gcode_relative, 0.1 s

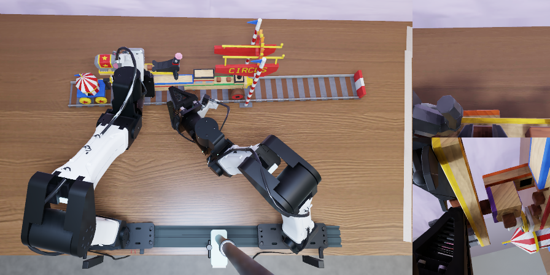R 382 100 149, 79 61 -8, -22 16 -96, 70. L 457 195 181, 89 5 -45, 3 -100 -6, 13. Camera 40 21 912, 28 -2 -96, 0 -100 2

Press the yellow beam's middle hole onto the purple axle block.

T1 G91 G1 X-0.1 Y-0.5 Z0.0
T2 G91 G1 X1.1 Y0.1 Z5.0 A-0.3 B-0.5 C0.1 S0.0
